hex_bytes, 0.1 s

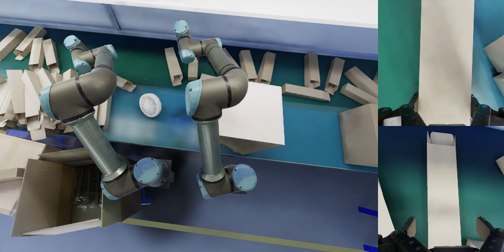R 24 874 805, 20 95 23, 98 -19 -6, 88. L -579 945 717, 12 99 5, -44 10 -89, 69. Camera 972, 1 94 34, 100 -1 0

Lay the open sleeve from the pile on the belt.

7BA85A7D586681F7890008107C678A800800800376
